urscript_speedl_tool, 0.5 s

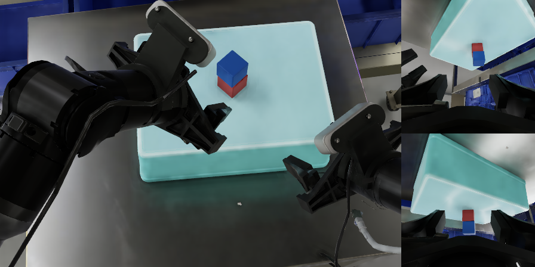R 149 588 222, -42 71 56, -80 1 -60, 64. L -4 501 262, 46 76 46, -69 -2 72, 64. Camera 763, 0 92 38, 100 0 0

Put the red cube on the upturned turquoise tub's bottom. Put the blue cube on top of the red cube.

speedl(in_tool([0.000, 0.000, 0.000, 0.00, 0.00, 0.00]), a=5) # right
rq_move(62) # right
speedl(in_tool([0.001, 0.000, -0.001, 0.00, -0.01, 0.00]), a=5) # left
rq_move(61) # left
